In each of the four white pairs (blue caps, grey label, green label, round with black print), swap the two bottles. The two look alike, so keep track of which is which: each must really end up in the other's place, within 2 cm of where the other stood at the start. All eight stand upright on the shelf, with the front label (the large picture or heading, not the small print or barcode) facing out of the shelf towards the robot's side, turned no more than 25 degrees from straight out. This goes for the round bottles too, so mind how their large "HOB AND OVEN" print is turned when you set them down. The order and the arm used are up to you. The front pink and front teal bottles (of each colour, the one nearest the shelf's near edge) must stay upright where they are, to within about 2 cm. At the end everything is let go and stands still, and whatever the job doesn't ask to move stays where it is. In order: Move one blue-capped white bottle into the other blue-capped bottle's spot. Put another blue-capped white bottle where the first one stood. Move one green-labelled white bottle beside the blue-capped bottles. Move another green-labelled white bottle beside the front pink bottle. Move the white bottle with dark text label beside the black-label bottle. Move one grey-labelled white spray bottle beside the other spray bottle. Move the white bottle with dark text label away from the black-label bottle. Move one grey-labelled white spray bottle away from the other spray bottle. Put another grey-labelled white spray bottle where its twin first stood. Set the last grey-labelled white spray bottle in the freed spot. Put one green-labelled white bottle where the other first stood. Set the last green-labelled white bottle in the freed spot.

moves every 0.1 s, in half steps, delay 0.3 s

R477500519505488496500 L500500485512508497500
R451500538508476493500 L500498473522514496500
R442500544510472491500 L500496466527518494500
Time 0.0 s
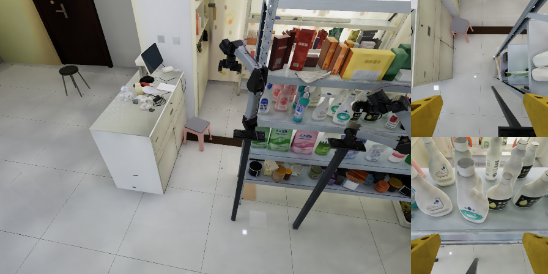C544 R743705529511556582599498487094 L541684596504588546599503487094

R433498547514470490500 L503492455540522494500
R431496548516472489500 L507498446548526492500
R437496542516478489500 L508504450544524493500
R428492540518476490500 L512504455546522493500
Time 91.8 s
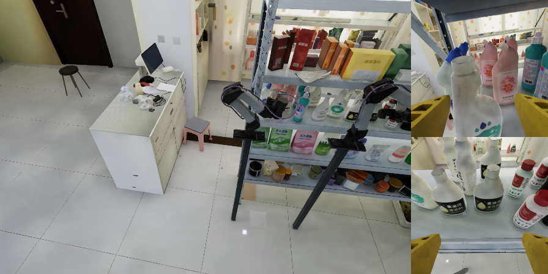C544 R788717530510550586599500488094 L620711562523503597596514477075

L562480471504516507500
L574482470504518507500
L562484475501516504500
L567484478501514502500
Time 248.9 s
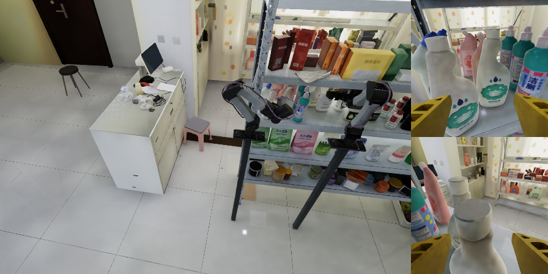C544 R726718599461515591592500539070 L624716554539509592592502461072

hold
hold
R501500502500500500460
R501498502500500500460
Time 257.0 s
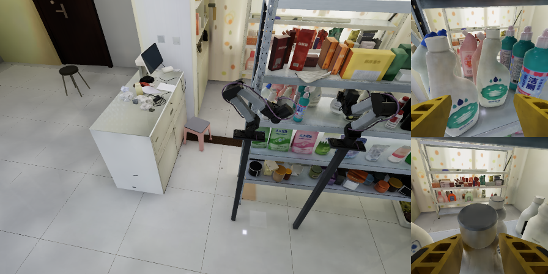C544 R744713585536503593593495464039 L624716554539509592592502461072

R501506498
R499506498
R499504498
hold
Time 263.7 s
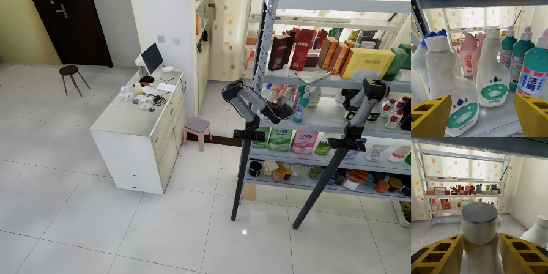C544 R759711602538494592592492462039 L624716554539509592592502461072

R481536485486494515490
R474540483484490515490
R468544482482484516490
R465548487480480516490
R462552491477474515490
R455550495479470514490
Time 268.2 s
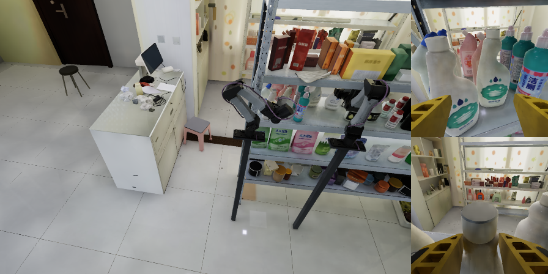C544 R744717605500504600600497500039 L624716554539509592592502461072

R500508500
R500508500
R500506500
R500508500
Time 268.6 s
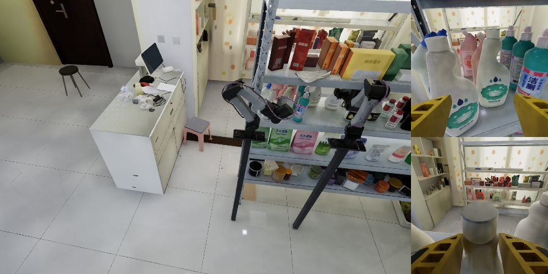C544 R744717605500505600600497500039 L624716554539509592592502461072

R500506500
R500506500
R500506500
R500506500498500501528
R500506500498500501528
R500504500498500501523
R500488500506500498500
R501480502510500497500
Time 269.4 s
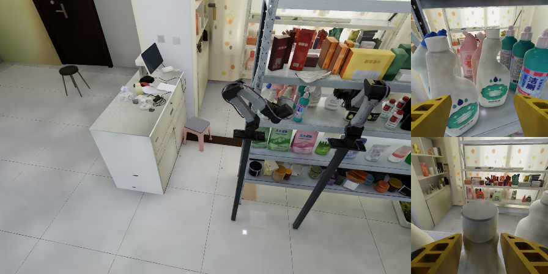C544 R744720605500509600600498500065 L624716554539509592592502461072

R501478502512500497500
R501478502510500497500
R500482500510500497500
R500488500506500498500
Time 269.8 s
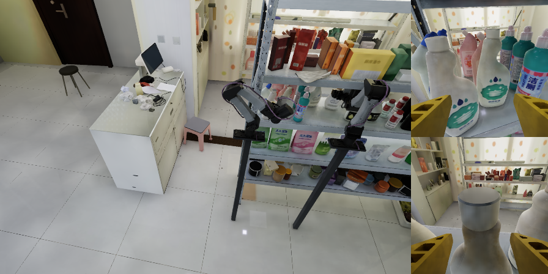C544 R744721605500510600600499500066 L624716554539509592592502461072

R500492500
hold
hold
hold
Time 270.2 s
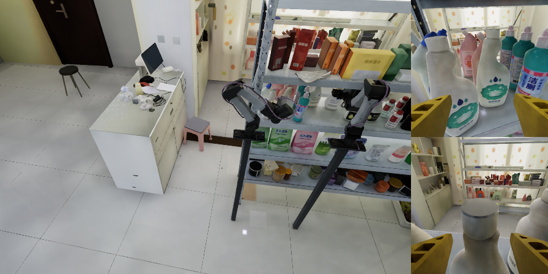C544 R744718605500506600600498500066 L624716554539509592592502461072

R498510486496498501500
R496516474
R498514465494498502500
R500498465
R498486465501498498500
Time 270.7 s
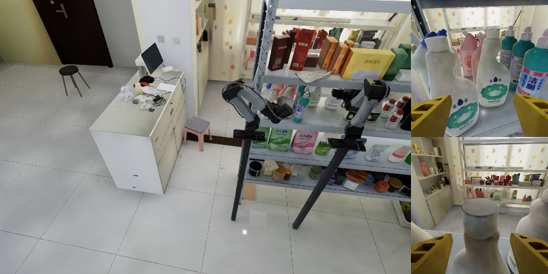C544 R743720603499508600600498501066 L624716554539509592592502461072

R499492463499496498500
R493512448491488498500
R489524436485482498500
R489522449487482498500
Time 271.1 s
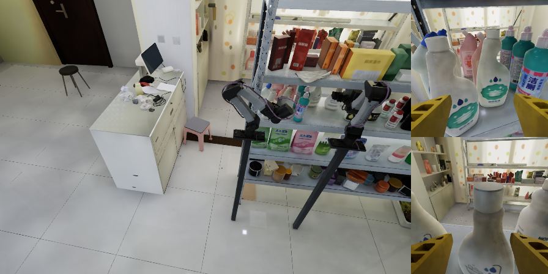C544 R742720598497508600600499503066 L624716554539509592592502461072

R486522454487482498500
R487526458485484500500
R491528455485486500500
R494520464489488499500
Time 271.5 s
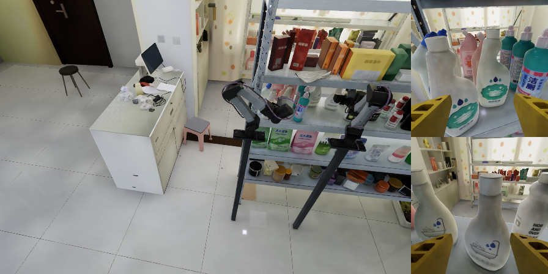C544 R741722590490511599599498510066 L624716554539509592592502461072

R504506463495492497500
R515492460499498496500
R515490466
R505494482
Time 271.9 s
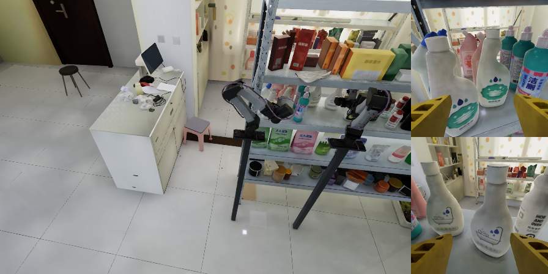C544 R740723584485515598599499515066 L624716554539509592592502461072

R498512492494496502500
R498518494492498502500
R501514496492500502500
R503512495494500502500
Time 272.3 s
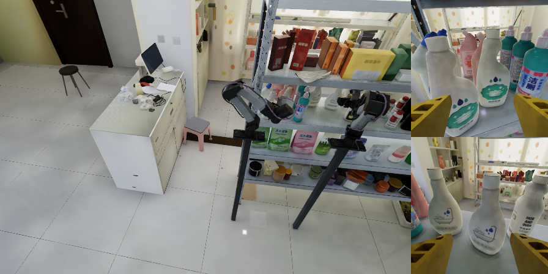C544 R742720581486512598599496515066 L624716554539509592592502461072

R503508497
R503502497
hold
hold
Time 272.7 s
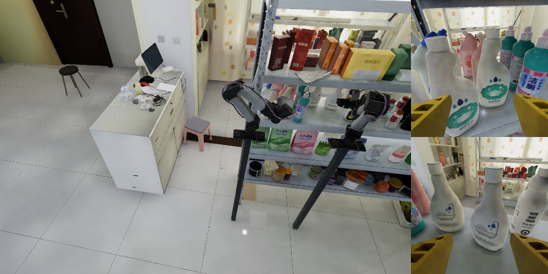C544 R742722580485515598599498515066 L624716554539509592592502461072

hold
hold
hold
hold
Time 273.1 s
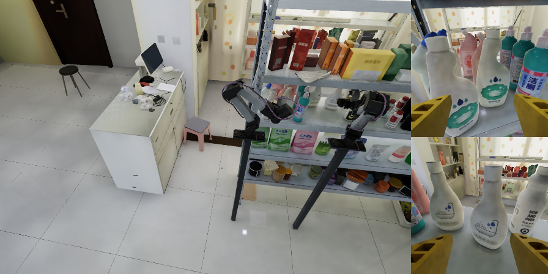C544 R742722580485515598599498516066 L624716554539509592592502461072

R494512481494492502500 L500500500500500500472
R486526460487484504500 L500500500500500500472
R488528451485484505500 L500500500500500500485
R486528452485482505500
R490522459485484506500
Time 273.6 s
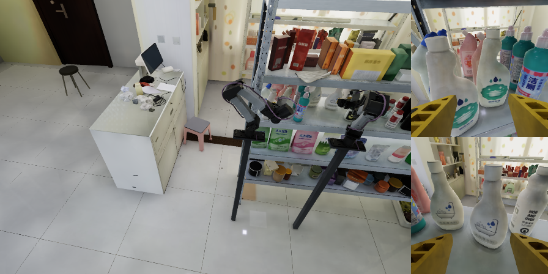C544 R743722578484516597599498517066 L624716554539509592592502461045

R495514462487486506500
R500506465489488505500
R503496468492490502500
R505494469492490502500
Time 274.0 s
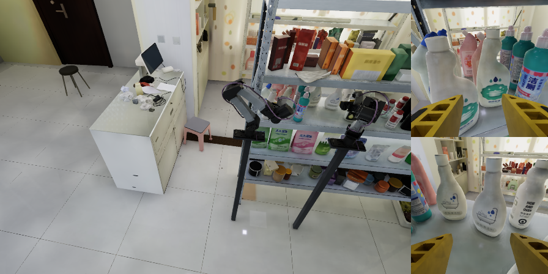C544 R744724571480520596598499520066 L624716554539509592592502461045

R505496467493492504500
R506500463492494507500
R505502461492494507500
R511502459490498509500 L530508495493498496500
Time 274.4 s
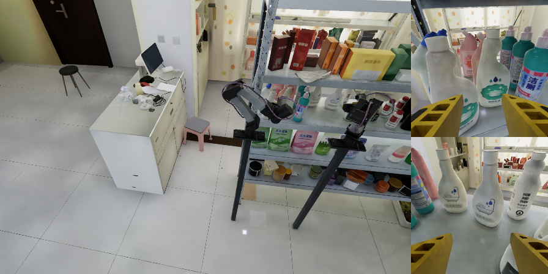C544 R747724565480523595598500521066 L624716554539509592592502461045

R515502458490500509500 L558518493486496494500
R505500469492498509500 L558514491486498494500
R507498469493500511500 L565518493486496496500
R513494465494502508500 L569514492486496494500
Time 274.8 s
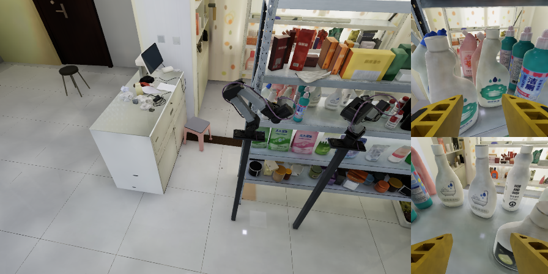C544 R751725559484527595599501516066 L627717553538511592592502462045

R512490471496504507500 L559508495488496495500
R515486473496504507500 L565514493489494499500
R516488470494504508500 L563516496489494499500
R523482470495506506500 L566512497492492500500
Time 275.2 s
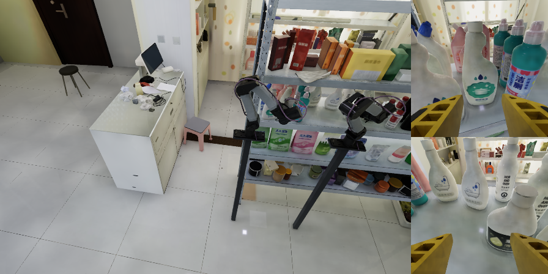C544 R757726553490532594599504509066 L639720551536516592593503464045

R530482466493508506500 L570518498492492502500
R527486463490508509500 L573518499493492504500
R532484459488508508500 L575518499493490504500
R539480457484508509500 L574518503493490506500
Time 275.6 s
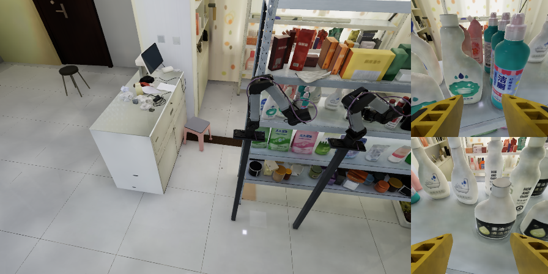C544 R762725548495536593600506503066 L649722550533519593594501467045

R543480454483506511500 L569518507494490508500
R544478451483506511500 L565518510494490508500
R549478454485506505500 L560518513494490508500
R550478458485506498500 L556518515495490510500
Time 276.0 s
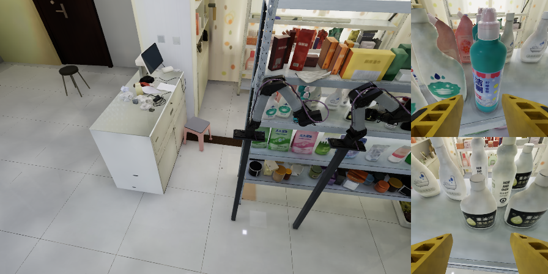C544 R772722541502541591600506495066 L663723550528522593596501471045

R555478461483508492500 L551518518495490510500
R543484470486506496500 L538518516497492511500
R533488478492502500500 L540518522497492511500
R526494484496500507500 L546518528498490513500
